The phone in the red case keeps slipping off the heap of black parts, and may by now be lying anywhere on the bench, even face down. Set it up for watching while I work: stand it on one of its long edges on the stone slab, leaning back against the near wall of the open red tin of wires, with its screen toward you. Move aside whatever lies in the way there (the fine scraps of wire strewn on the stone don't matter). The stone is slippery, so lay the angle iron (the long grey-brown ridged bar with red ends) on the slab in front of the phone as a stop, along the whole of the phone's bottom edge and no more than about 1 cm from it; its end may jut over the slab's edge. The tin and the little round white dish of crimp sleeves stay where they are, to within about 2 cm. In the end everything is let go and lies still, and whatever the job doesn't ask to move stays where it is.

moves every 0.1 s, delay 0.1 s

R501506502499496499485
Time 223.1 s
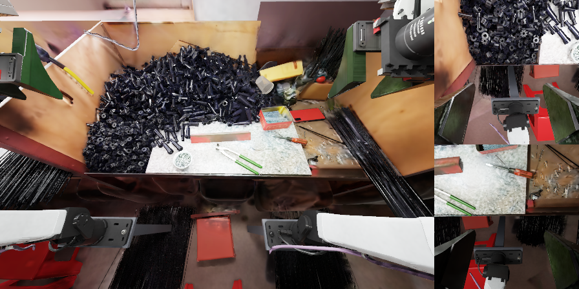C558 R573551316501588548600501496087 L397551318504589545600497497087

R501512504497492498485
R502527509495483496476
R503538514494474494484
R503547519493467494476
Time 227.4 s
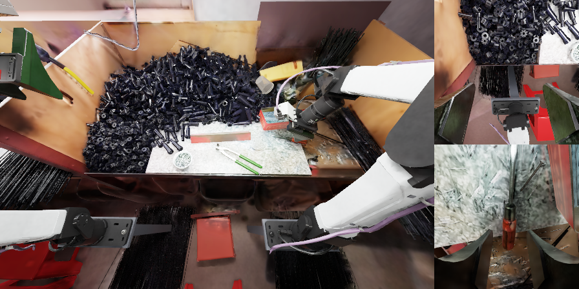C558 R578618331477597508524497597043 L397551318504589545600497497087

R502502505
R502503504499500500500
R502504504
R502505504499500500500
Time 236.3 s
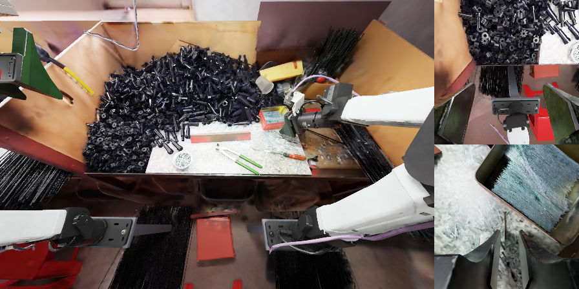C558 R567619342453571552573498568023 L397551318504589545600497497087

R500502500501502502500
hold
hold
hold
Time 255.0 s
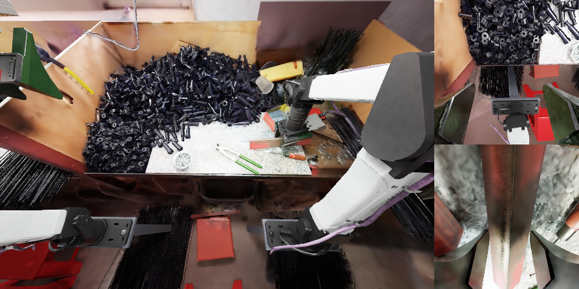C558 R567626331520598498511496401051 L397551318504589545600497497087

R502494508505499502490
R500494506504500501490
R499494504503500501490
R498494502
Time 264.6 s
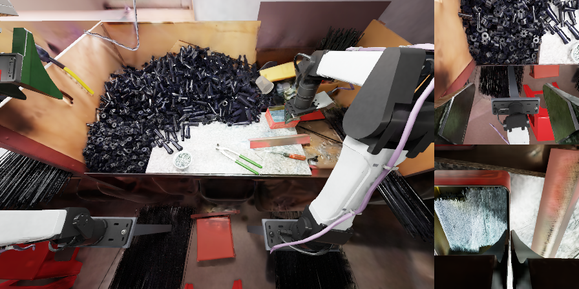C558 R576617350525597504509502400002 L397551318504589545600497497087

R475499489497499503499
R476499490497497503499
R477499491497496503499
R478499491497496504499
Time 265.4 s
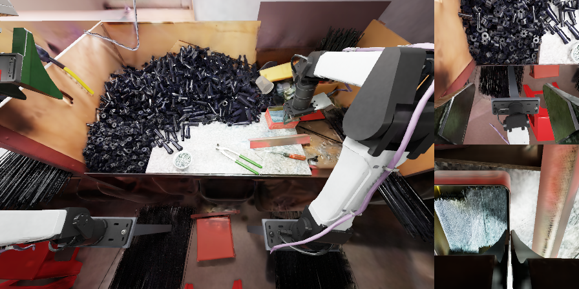C558 R575617349526596503505502400002 L397551318504589545600497497087

R480499491497495504499
R480499491497495504499
R480499492497495504499
R480499492497495504499
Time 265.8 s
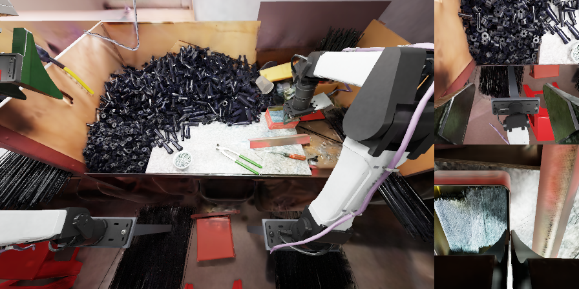C558 R575617349526596503505502400002 L397551318504589545600497497087

R480499492497495504499
R480498492497495504499
R480497492497495504499
R480496492497495504499
R480495492497495504499
R480495492497495504499
R480494492497495504499
R480494492497495504499
R480494492497495504499
R480494492497495504499
R480494492497495504499
R480494492497495504499
R480494492497495504499
R480494492497495504499
R480494492497495504499
R480494492497495504499
R480494492497495504499
R480492492497495504499
R479491492497495504499
R479489493497495504499
R478487493497495504499
R478486493497495504499
R479484494497495504499
R481485496498495504499
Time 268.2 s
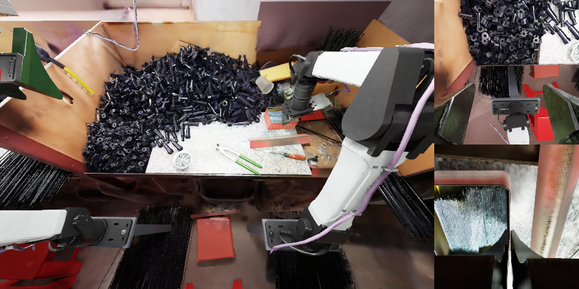C558 R573617348526597502505501400002 L397551318504589545600497497087

R483484497498495504499
R484484497498494504499
R484484497498494504499
R484485497498494504499
R484485497498494504499
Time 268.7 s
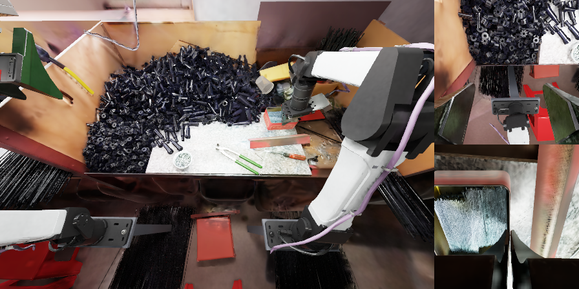C558 R573616348526597501505500400002 L397551318504589545600497497087

R486486498499495503499
R491487501501496502499
R497489504503498501499
R502491507504499500499
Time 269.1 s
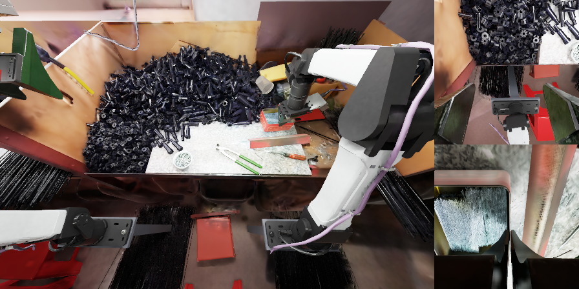C558 R568615345522598498509495401002 L397551318504589545600497497087

R504492508505500499499
R505493508505501498499
R505493508505501498499
R505493507505501498499
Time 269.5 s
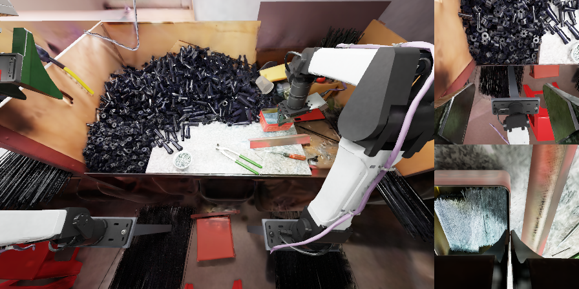C558 R567615345520598497511495401002 L397551318504589545600497497087

R504493507505501498499
R504494507505501498499
R503494507504501498499
R503494506504501498499
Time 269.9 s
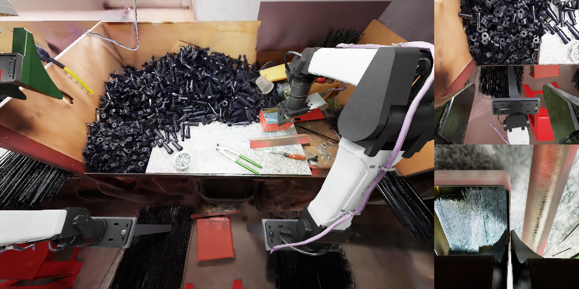C558 R567615346521598498511496401002 L397551318504589545600497497087

R503494505503501499499
R502495503
R501495502
R501496501
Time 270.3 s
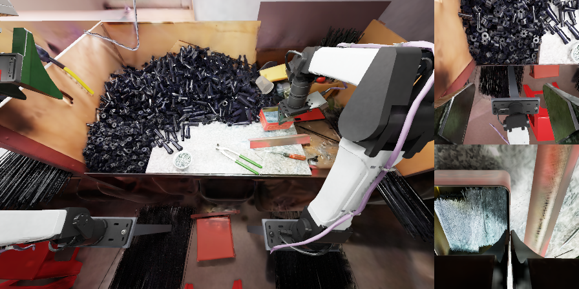C558 R568614347522598500511498401002 L397551318504589545600497497087

R501498501
hold
hold
hold
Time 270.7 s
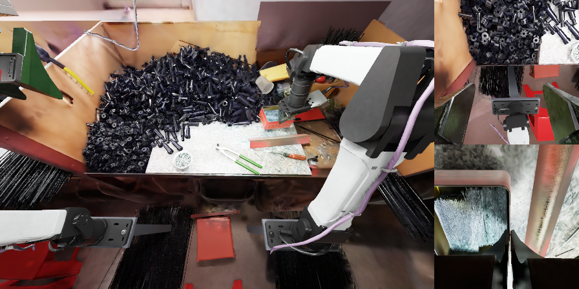C558 R568613347522598501511499401002 L397551318504589545600497497087

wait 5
R502504500
R503506501
R503506501
R501509500497500500499
R500512500496500500499
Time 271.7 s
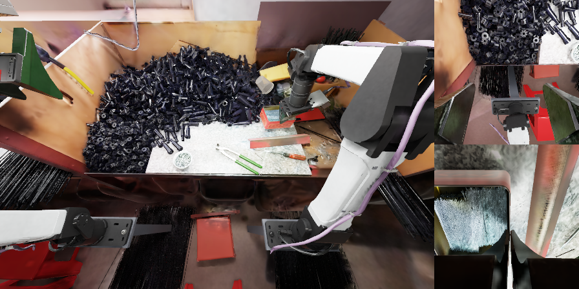C558 R569613347522598501509499400002 L397551318504589545600497497087

R500515500496500500499
R499519498495500500499
R499524496493499500499
R499527495492499500499
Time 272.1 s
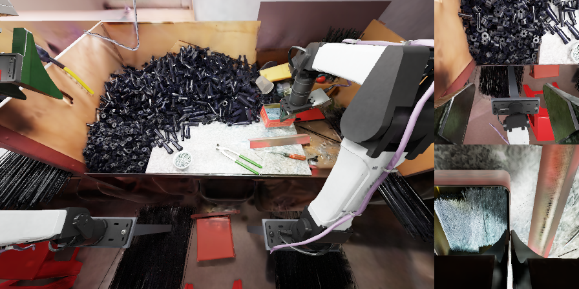C558 R569612349522598503509501400002 L397551318504589545600497497087

R499530495491499500499
R499531495491499500499
R499529496492499501499
R499524496493499500499
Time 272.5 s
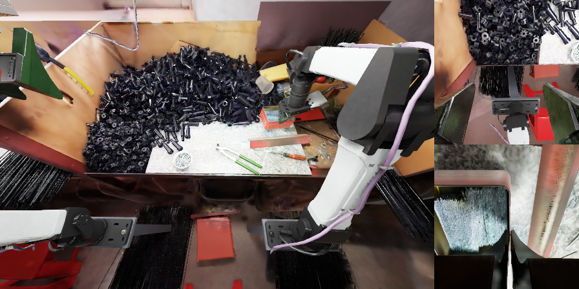C558 R569615348522598500509498400002 L397551318504589545600497497087

R499521497494499500499
R499520497494499500499
R499521497494499500499
R499521496494499500499
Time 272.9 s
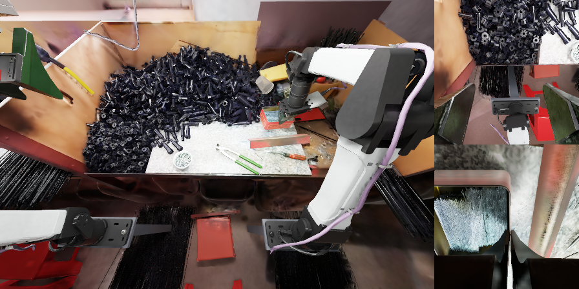C558 R569615349522598500509498400002 L397551318504589545600497497087

R499521495494499500499
R499519495494499501499
R498518493494500501499
R497517491494499501499
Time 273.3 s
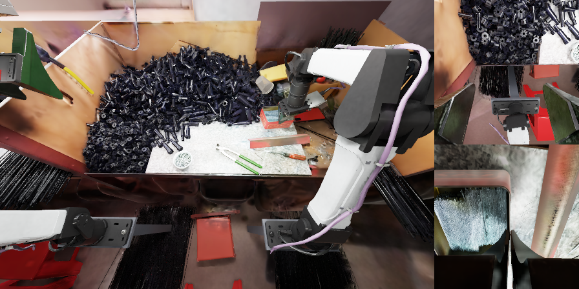C558 R569616350523597500509498400002 L397551318504589545600497497087

R497516490494499501499
R500500500500500500499
R500500500
hold
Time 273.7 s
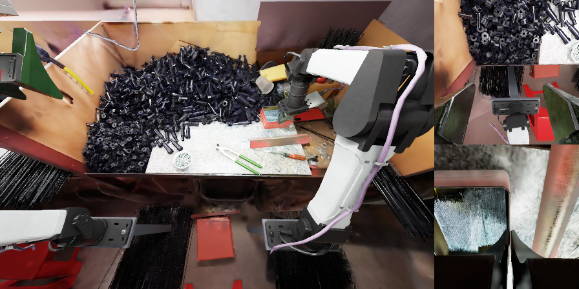C558 R569617350522597500509498400002 L397551318504589545600497497087

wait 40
R500500499499500500523
R500500499499500500523
R500500499499500500517
hold
hold
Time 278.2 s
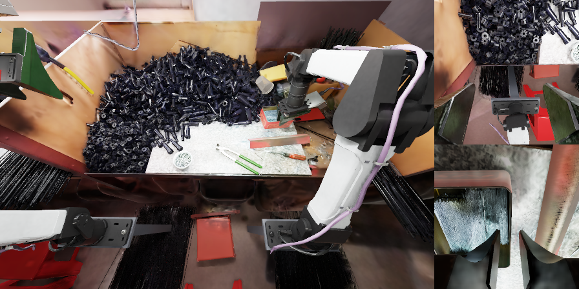C558 R569617350523597500509498400024 L397551318504589545600497497087

hold
R500499496
R500499494
R501499492
R501499490
R501496493
R501493498
R501490501
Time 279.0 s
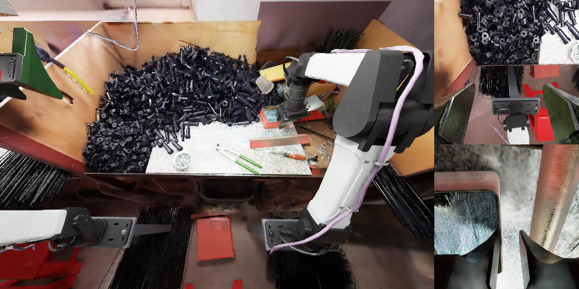C558 R569619347522597497509494401024 L397551318504589545600497497087

R501489502
R501489502
R501489502
R501490502
R501490502
R501491501
R501495501
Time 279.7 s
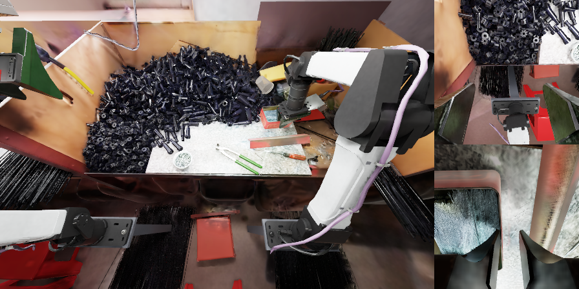C558 R569617348522597499509497400024 L397551318504589545600497497087

hold
R501502499
R501502499
hold
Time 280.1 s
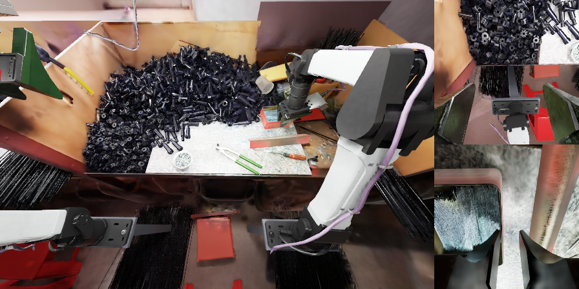C558 R569616348522597499509497400024 L397551318504589545600497497087

hold
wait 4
R500501500499500500476
R500501500499500500476
R500501498498500500489
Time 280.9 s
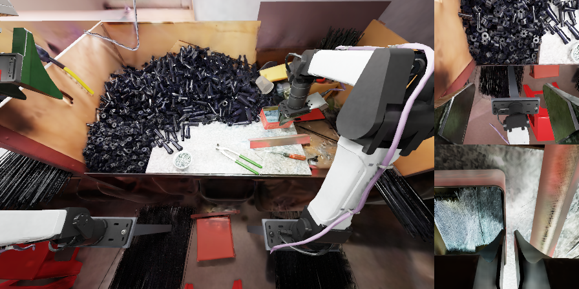C558 R569616349523597501509499400002 L397551318504589545600497497087

R500501496
R499501496
R500501496
R500501496
R500501496
R500500497
R500501497
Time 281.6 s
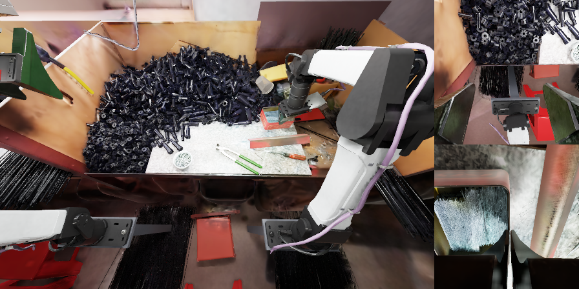C558 R569616349523597501509499400002 L397551318504589545600497497087

R500501497
R500502498
R500502498
R500502498
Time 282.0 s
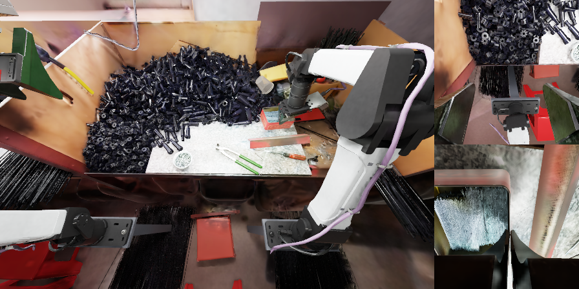C558 R569616348523597500509498400002 L397551318504589545600497497087

R500502498
R500502498
R500502498
R500502498
R500502499
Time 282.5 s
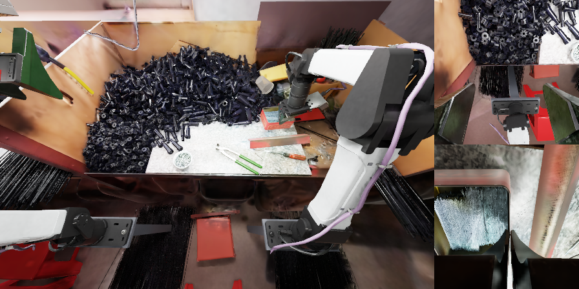C558 R569616348523597500509498400002 L397551318504589545600497497087

R500502498
R500502498
R500502499
R500502499
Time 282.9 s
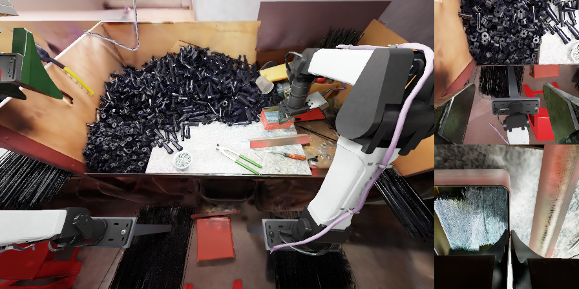C558 R569616348522597500509498400002 L397551318504589545600497497087

R500502499
R500502499
R500502499
R500502499
R500502499
R500502499
R500502499
hold
R500501499500500500526
R500501499500500500526
R500499501501500500519
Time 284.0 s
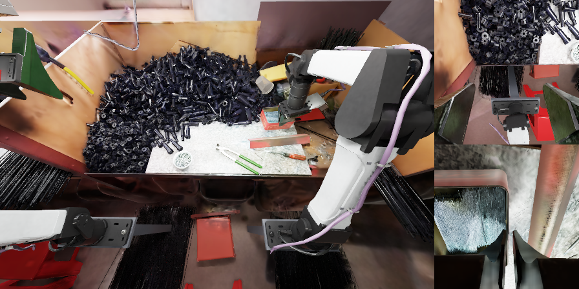C558 R569618346522597495509493401026 L397551318504589545600497497087

R500496507504500500500
R500496508505500500500
R500496508505500500500
R500492508506500500500
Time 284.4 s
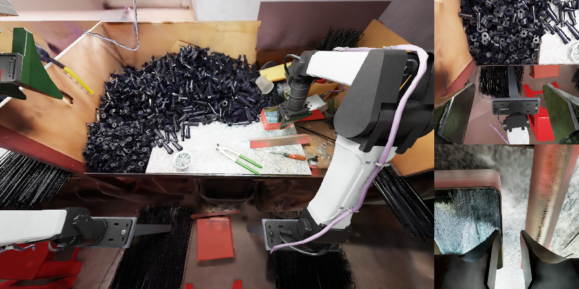C558 R569618346522597495509492401027 L397551318504589545600497497087

R500488509507500500500
R502471510511500499500
R503454512516500499500
R517445520518500496500
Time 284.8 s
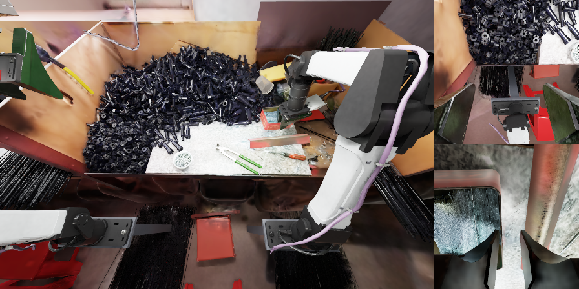C558 R569615346522597497508495400027 L397551318504589545600497497087

R531443527518500494500
R545457534514500492521
R552469535510499491520
R552485532505498491532
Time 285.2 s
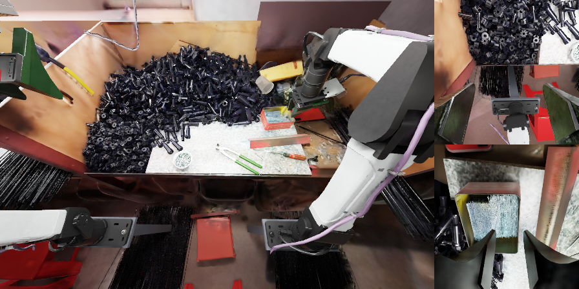C558 R581600355528595514506512401046 L397551318504589545600497497087

R551501529500497492521
R549510527498496492533
R550509528499496492521
R549509527500496491512
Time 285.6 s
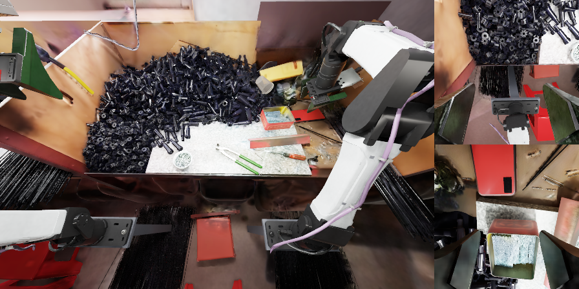C558 R598603364535593514507512401086 L397551318504589545600497497087

R549511527500496491500
R544521523499496492500
R541530520498496494500
R527535511496497496500
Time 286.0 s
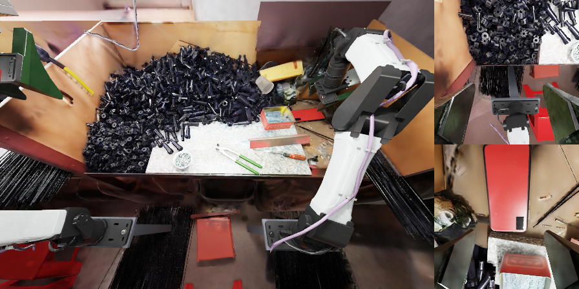C558 R612610372540590513510510401086 L397551318504589545600497497087

R516534508495497498500
R506524505497497499500
R503515507499498499500
R502508506
